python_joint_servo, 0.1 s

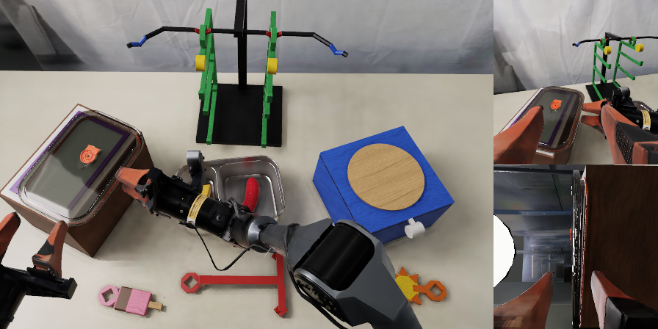R joints 48 131 -74 -22 -57 105, 346 194 161, 40 92 2, 0 2 -100, 40. L joints -11 17 -28 7 26 -7, 192 255 320, 97 -18 -17, -18 -98 -2, 58. Camera -20 -20 849, 50 0 -86, 1 -100 0
right.servo_j([0.844, 2.289, -1.298, -0.381, -0.992, 1.838])
right.gripper.move(0.040)
left.servo_j([-0.187, 0.305, -0.487, 0.130, 0.448, -0.127])
left.gripper.move(0.058)

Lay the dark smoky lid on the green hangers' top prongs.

right.servo_j([0.861, 2.313, -1.362, -0.382, -0.930, 1.859])
left.gripper.move(0.059)
